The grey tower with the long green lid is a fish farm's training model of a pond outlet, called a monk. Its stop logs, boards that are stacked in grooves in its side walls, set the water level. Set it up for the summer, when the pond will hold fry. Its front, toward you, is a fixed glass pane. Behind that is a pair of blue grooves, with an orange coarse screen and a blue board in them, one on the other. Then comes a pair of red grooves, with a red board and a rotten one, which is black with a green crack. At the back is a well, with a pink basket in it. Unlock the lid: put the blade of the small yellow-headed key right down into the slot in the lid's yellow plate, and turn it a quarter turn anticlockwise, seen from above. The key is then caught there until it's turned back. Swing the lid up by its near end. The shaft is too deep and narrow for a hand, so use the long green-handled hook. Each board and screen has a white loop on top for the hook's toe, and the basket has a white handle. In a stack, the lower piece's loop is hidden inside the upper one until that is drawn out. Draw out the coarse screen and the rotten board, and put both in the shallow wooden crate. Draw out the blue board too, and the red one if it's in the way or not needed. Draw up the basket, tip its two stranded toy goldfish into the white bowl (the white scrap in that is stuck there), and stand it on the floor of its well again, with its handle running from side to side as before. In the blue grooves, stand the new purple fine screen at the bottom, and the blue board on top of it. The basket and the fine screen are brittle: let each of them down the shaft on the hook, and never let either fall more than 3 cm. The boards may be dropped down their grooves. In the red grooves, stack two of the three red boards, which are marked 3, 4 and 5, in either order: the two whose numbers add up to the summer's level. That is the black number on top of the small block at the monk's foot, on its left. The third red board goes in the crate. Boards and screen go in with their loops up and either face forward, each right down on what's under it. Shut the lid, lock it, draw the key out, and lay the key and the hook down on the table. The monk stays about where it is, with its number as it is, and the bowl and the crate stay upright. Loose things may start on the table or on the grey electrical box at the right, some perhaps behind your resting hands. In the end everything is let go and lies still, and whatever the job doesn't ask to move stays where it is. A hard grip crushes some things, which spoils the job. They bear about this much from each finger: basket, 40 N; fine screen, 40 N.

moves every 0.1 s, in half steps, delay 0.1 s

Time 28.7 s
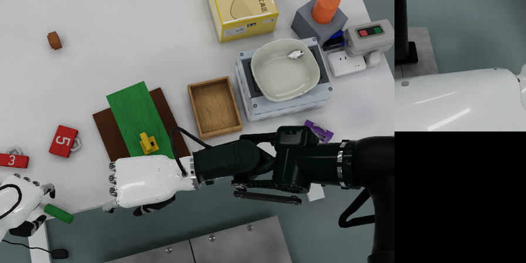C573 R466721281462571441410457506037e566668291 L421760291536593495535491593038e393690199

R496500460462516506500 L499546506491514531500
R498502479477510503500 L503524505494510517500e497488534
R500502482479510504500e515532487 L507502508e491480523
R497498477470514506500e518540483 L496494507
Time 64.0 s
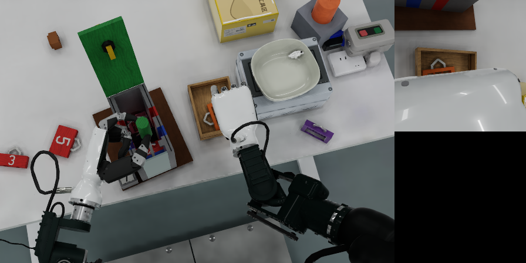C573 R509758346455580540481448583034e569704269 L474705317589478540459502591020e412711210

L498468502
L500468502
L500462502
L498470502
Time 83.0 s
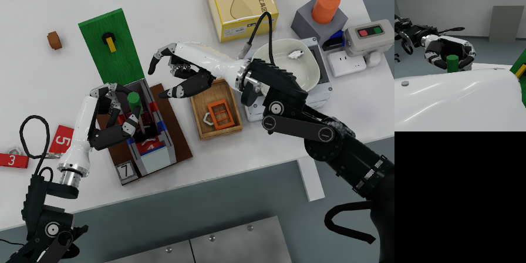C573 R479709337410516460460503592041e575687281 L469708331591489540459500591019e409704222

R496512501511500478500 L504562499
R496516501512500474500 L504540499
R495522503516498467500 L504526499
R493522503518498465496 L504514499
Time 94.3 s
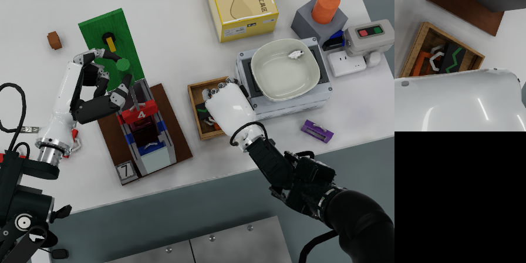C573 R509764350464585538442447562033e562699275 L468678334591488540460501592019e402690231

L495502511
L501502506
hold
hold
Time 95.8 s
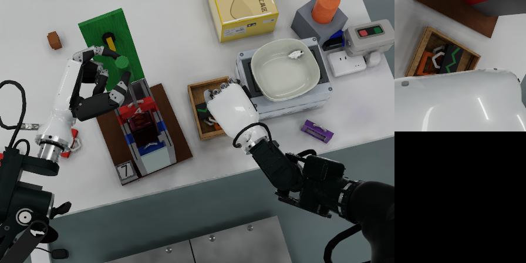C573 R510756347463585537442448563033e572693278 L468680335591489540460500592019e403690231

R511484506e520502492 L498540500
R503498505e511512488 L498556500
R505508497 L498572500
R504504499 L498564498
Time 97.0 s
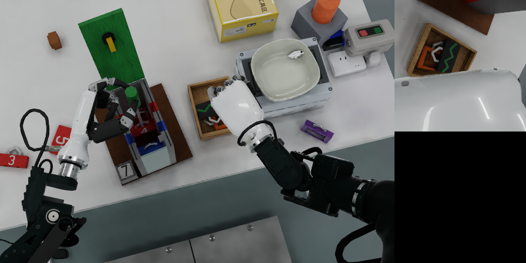C573 R512753347464585538442447562034e576691278 L467712335591489540459500591019e409703226

L500548498
L500536498
L500518498
Re504508493 L500508498
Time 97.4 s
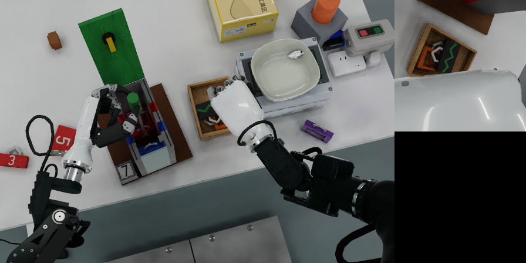C573 R512753347464585538442447562034e576692278 L467719336590489541459501591019e412705225

Re504508493 L505504487
R503508497 L510504474
L508506473
L504506480
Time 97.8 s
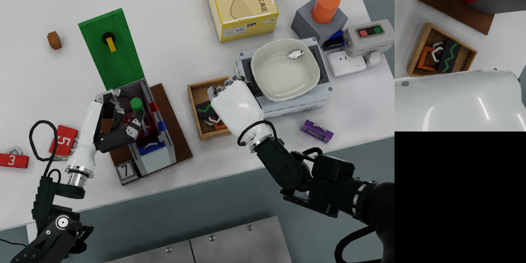C573 R512753347464585538442447562034e577692277 L469719333591488541459501591019e411706224

L500490492
L497474497
L496448499
L496430501
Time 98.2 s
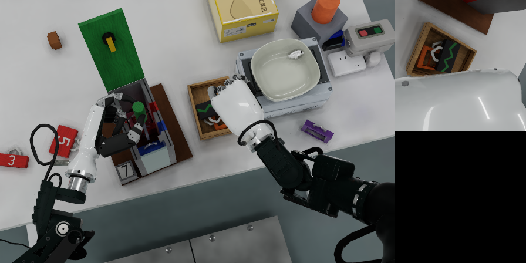C573 R512753347464585538442447562034e577692277 L470716331591489541459502591019e410705223

L496432501
L494432501
L494430501
L496432501e490486506
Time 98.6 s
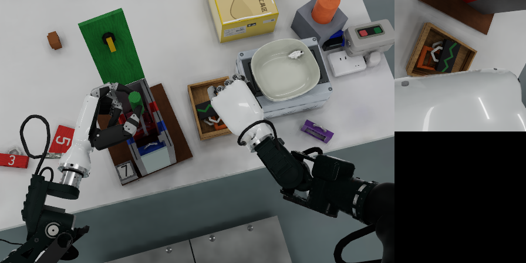C573 R512753347464585538442447562034e577692277 L469702331591489541459502591019e406700224

L496458501e498496502
L498468500
L500470500
L498464502
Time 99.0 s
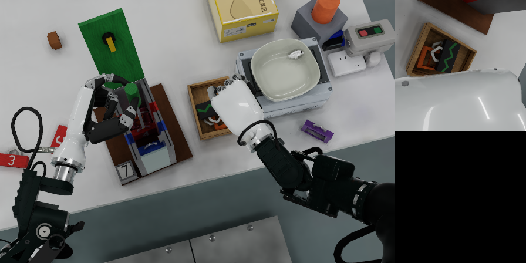C573 R512753347464585538442447562034e577692277 L469695331591489541459502591019e405698225

L496472501
L496476499
L496482499
L496484501
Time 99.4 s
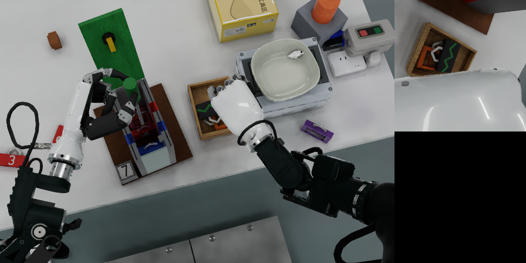C573 R512753347464585538442447562034e577692277 L470690331591489541459502591019e404696227

L496486501
L496486501
L496488501
L496488499
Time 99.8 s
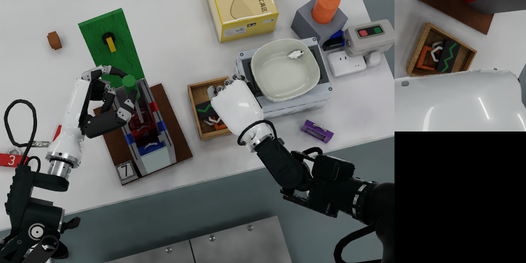C573 R512753347464585538442447562034e577692277 L469688331591489541459502591019e404696227

L496492499
L496496501
L496498501
L496498501
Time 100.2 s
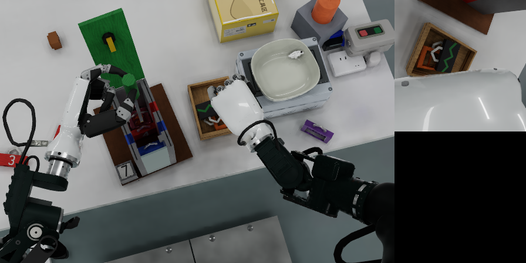C573 R512753347464585538442447562034e577692277 L469686331591489541459501591020e404695227

L496498501
L496498501
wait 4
L512500472
L525500444
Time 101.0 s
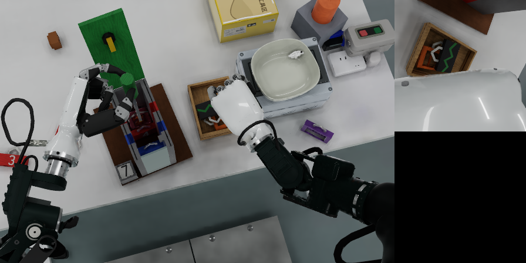C573 R512753347464585538442447562034e577692277 L469686330590489541459501591020e403695227

L527506444
L516536465
L509564477
L505554487
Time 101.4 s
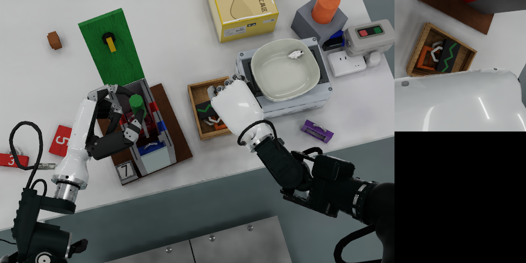C573 R512753347464585538442447562034e577692277 L473689322591489541459500591020e403697223

L505554495e522538476
L504564499e529546471
L502578498497500495490
L500576498
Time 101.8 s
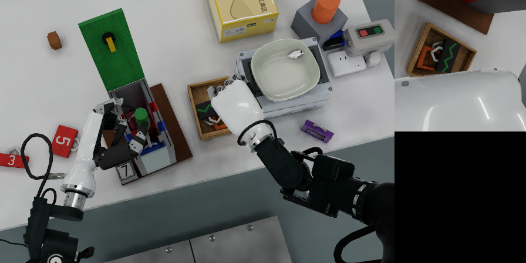C573 R512753347464585538442447562034e577692277 L473700321591489541459500591020e406704218

L505580497
L505576497
L505556497
L505540497e521520486
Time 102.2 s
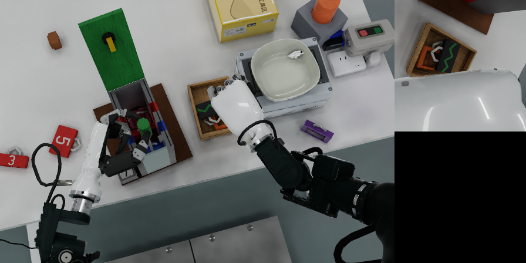C573 R512753347464585538442447562034e577692277 L473714321590488541459501591020e410708214

L507522497e517516489
L502508498
L499500506
L495500515
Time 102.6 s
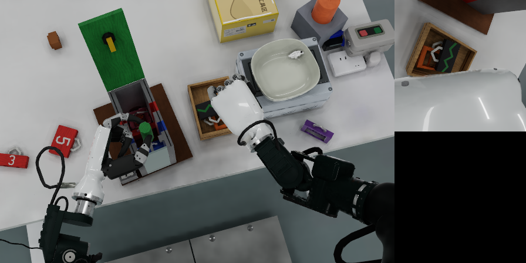C573 R512753347464585538442447562034e577692277 L473718321591489541459502591020e412710214

L493500521
L495498523
L499486514
L503474505
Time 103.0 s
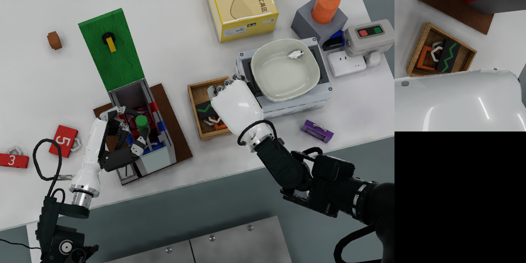C573 R512753347464585538442447562034e577692277 L471718325590489541459502591020e412710216

L504442499
L500416500
L500396500
L500398500
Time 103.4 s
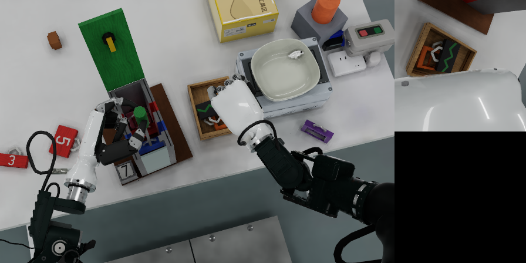C573 R512753347464585538442447562034e577692277 L472706325590488541459503591020e409707218

L502398500
L502398500
L500398500
L500400502
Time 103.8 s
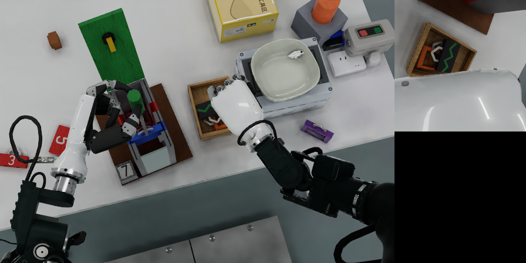C573 R512753347464585538442447562034e577692277 L471684325590488541459503591020e405699224

L494436519
L490470528e491466525
L487494530e490470518
L492496519
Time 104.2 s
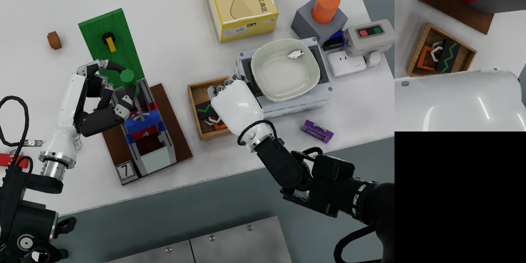C573 R512753347464585538442447562034e577692277 L470676329591488541459502591020e404694229

L495500515
L497502514
L497500514e494480509
L499500512e492476508
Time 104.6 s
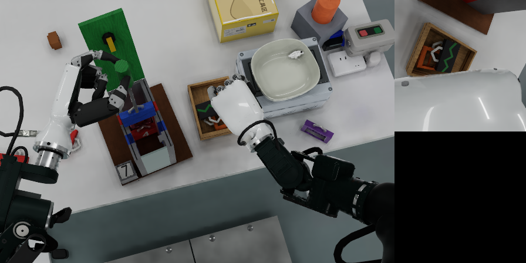C573 R512753347464585538442447562034e577692277 L468676332590488541459502591020e403692230

L493500515
L493500513
L495500511
L498500508
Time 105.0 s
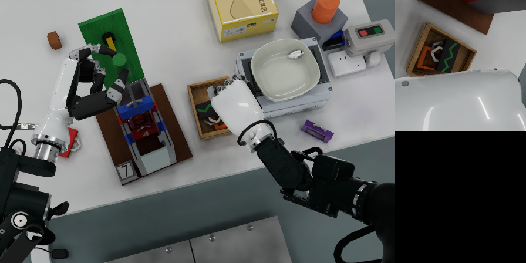C573 R512753347464585538442447562034e577692277 L467676335590488541459502591020e402689232

hold
L504500501e495490503
L504500499e495490503
hold
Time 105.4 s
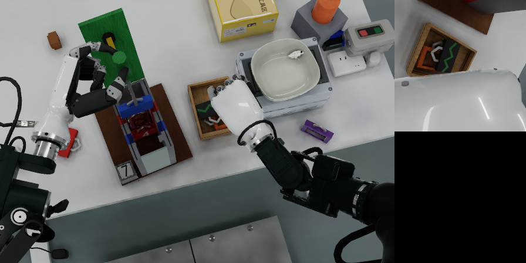C573 R512753347464585538442447562034e577692277 L467676335591488541459502591020e402688232

hold
hold
hold
hold
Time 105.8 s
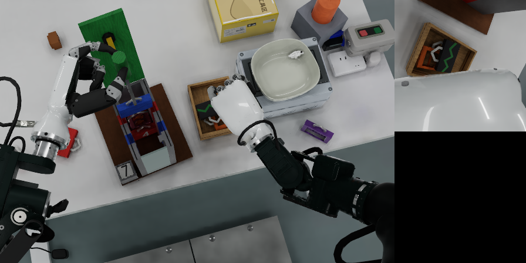C573 R512753347464585538442447562034e577692277 L467676335590488541459502591020e402688232

hold
hold
hold
L502504500
L502510500
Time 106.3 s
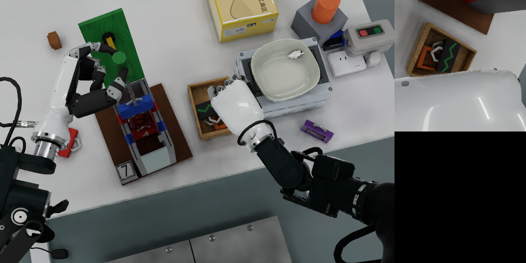C573 R512753347464585538442447562034e577692277 L467676335590488541459501591020e402688232

L502520500
L502530500
L502536500
L500538500
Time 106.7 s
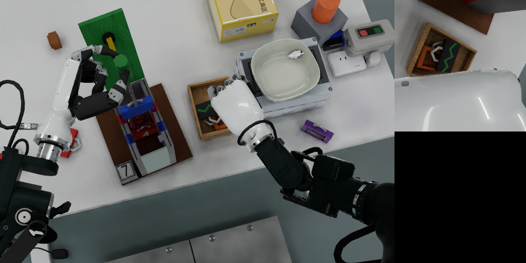C573 R512753347464585538442447562034e577692277 L467679335591488541459501591020e402689231

L500556500
L502574500
L502564500
L502564500
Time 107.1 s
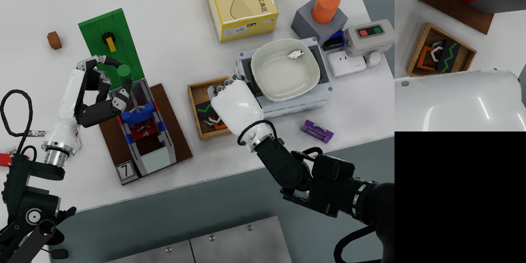C573 R512753347464585538442447562034e577692277 L467691335590488541459501591020e404694229

L502570500498500500490
L502564498
L502552498
L502550498
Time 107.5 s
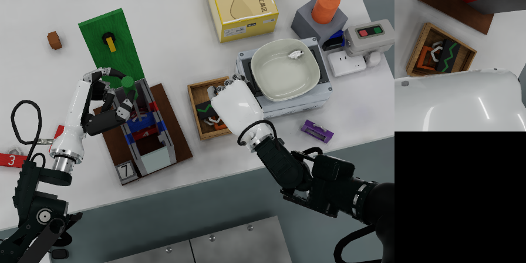C573 R512753347464585538442447562034e577692277 L467701336590488541459501591020e406698228

L502548498
L502536498
L502520498
L502510498
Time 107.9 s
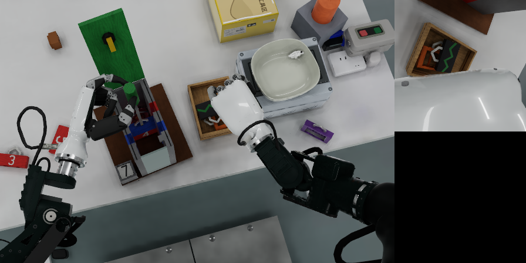C573 R512753347464585538442447562034e577692277 L467708336590488541459501591020e408700227

L509504486
L514504474
L511506476
L506506483
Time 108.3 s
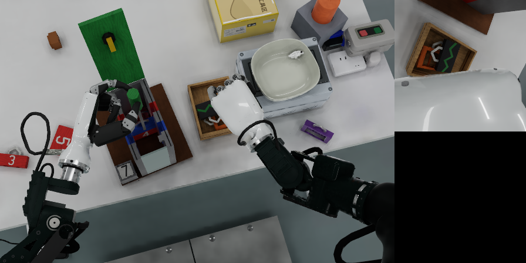C573 R512753347464585538442447562034e577692277 L469708333590488541459501591020e407701225

L502492490
L501478496
L498442500
L498414502e488480510
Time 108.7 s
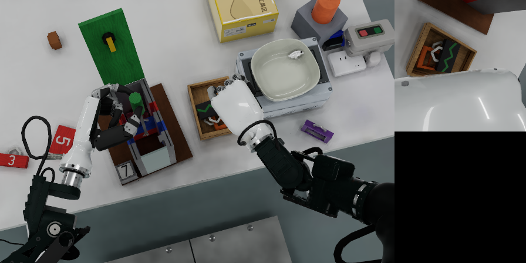C573 R512753347464585538442447562034e577692277 L470705331591489541459503591020e406700225

L498398502e489478514
L500402500
L500440500
L500476500
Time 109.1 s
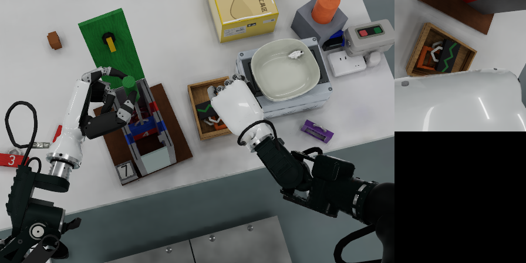C573 R512753347464585538442447562034e577692277 L469688331590488541459502591020e404696227

hold
hold
hold
R526476491492512510500
R552452485486522519500
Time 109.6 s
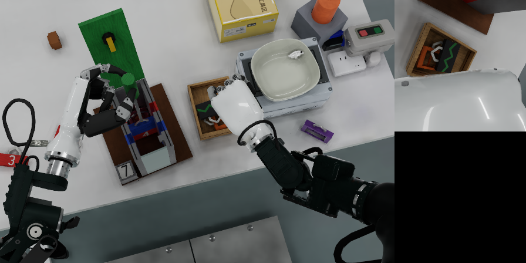C573 R512752347463585538444447564034e578692277 L469686331590488541459502591020e403695228

R573442485483526521506
R577442486484526519506
R575442486483526521506
R575446486483526521505e571478456
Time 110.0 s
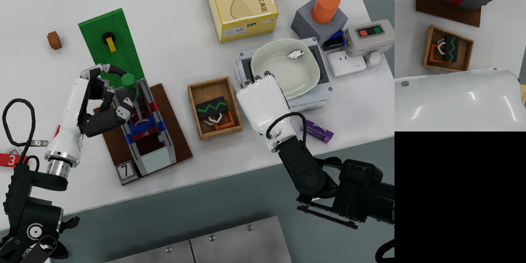C573 R524741343456583534465449578037e592686274 L469686331590488541459502591020e403695228

R575456484482526518505e564488451
R575478475480524518500
R546490486490514510500
R545496489489516512500
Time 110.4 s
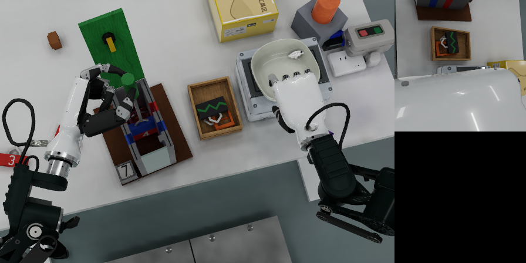C573 R536733340450580533486455588040e603682267 L469686331590488541459502591020e403695228

R557496484484522519500
R571508483484526519505e534498456
R572522481484526519505e529506453
R565548473479524520500
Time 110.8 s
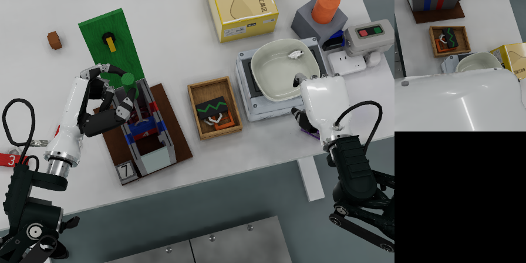C573 R547732338444576533506463593041e608680261 L469686331590488541459502591020e403695228

R562548479482522518500
R546536488487516512500
R543540489490514510500
R546546488489516514500e503524468
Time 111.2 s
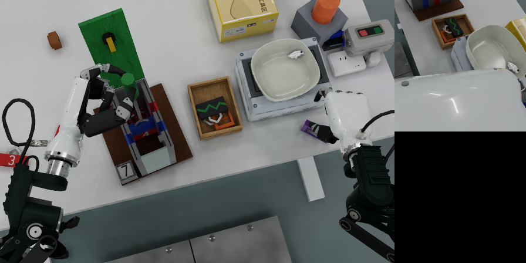C573 R557740334439572533522476594042e611681255 L469686331590488541459502591020e403695228

R546550486487518512500e501528466
R542562478485516513500
R541560482486516515500
R542552487489516514500
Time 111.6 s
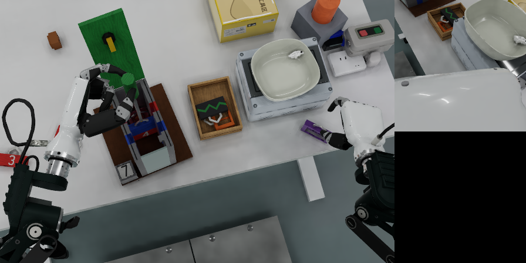C573 R566750332436569534535486593042e611685250 L469686331590488541459502591020e403695228

R524532491492510507500
R520526492495508505500
R520526494494508507500e494520480
R522526493494508507500e495522478
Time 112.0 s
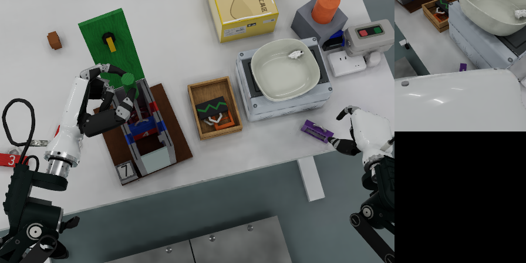C573 R571756331435567536543493590042e611688248 L469686331590488541459502591020e403695228

R515526489492508507500
R512522492495506505500
R509514498497504503500
R509512498
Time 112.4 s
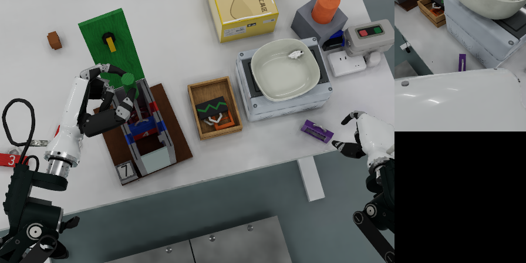C573 R575761329434565536547499588042e610691245 L469686331590488541459502591020e403695228

R507508497498504502500
R507508497
R507508497497502503500e497512487
R509508498499502504500e495512487
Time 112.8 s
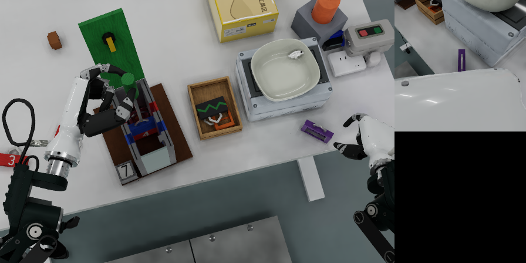C573 R576762329433565537548500587042e609691245 L469686331590488541459502591020e403695228

R504510493
R501506496
hold
hold
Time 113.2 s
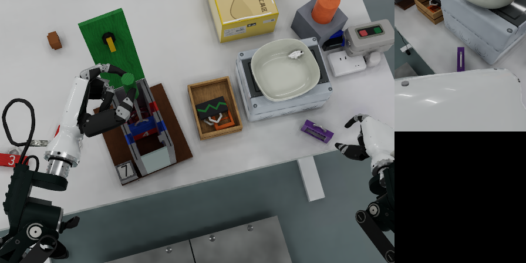C573 R577763329433564537549501587042e609693243 L469686331590488541459502591020e403695228

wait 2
R493514505
R486524509
R481524512
R483518513
R488512510
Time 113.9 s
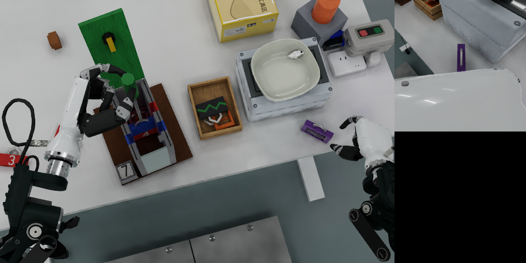C573 R575768330433565537549501587042e606696244 L469686331590488541459502591020e403695228

R490508508
R492508507
R492508507
R492506507
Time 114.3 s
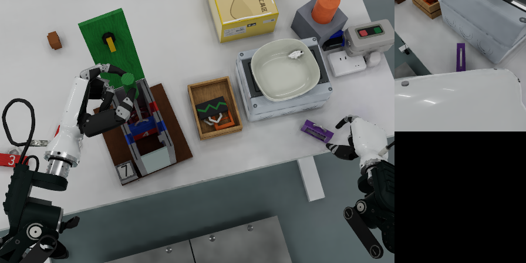C573 R573770331433564537549501587042e604698246 L469686331590488541459502591020e403695228

R492506507
R492506507
R493504505
R495500503500500500460e493508494
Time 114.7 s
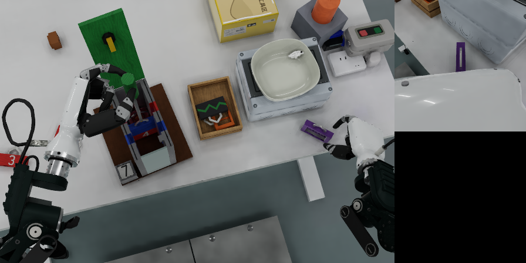C573 R572772331433564537549501587042e602699246 L469686331590488541459502591020e403695228

R497498503500500500460e495506495
R498502498500502502481
R498502498500500500491
R498502498498500500491
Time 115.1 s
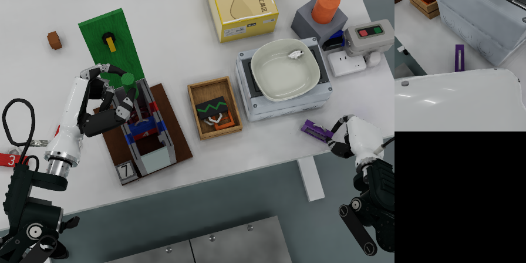C573 R572772332433564538550501587013e601700246 L469686331590488541459502591020e403695228

R498502500498500500491
hold
hold
hold
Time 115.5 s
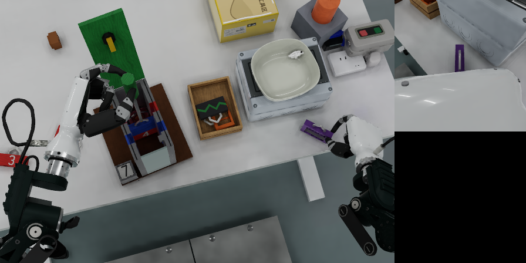C573 R572772332433564537550501587013e602700246 L469686331590488541459502591020e403694227

hold
R496470499 L509482477
R490440498500498500491 L520464453
R475432503502490500491 L523460450
R461444502502486498491 L518466457
R451446501502486498491 L515470460
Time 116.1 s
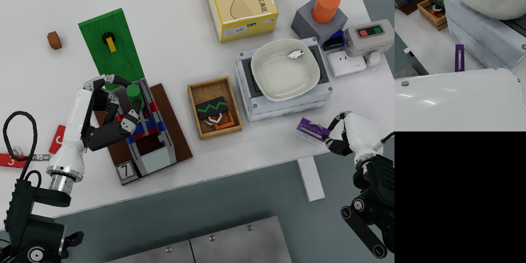C573 R567763331431565533546503589013e605696246 L473680323590488541459503591020e401693226

R468464505502492500491 L509480477
R468464507504490501491 L504492493
R454458502502486500491
R442448504504484499491
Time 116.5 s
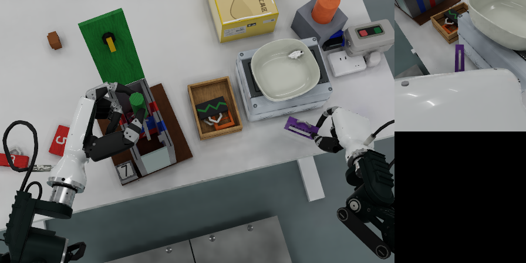C573 R559756330429564528538503592013e607694247 L474677319591488541459502591020e400691226

R464464506504490499491
R462464506502490500491
R452458502502486500491
R439448505504484501491
